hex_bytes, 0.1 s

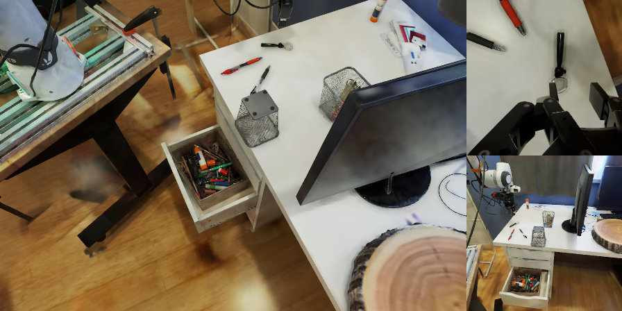R 143 575 742, 3 100 1, 4 -1 100, 40. Camera 681, 1 89 46, 100 -1 0

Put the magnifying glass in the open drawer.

8058028217FC8068038DA
